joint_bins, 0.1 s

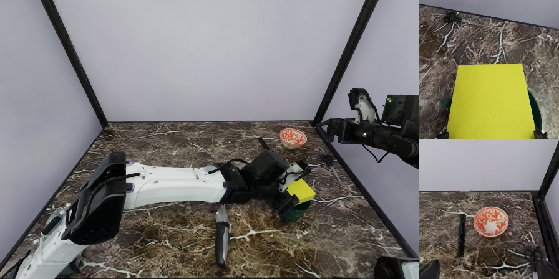R joints 0 65 48 -9 -10 0, 377 -391 235, 89 12 -44, 9 -99 -8, 91. L joints -71 139 116 -12 -1 0, 224 -228 105, 28 -76 -59, -94 -34 0, 59. Camera -88 1 581, 76 0 -65, 0 -100 -1

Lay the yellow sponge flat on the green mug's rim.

128 128 128 128 128 128 255 128 128 128 128 128 128 154
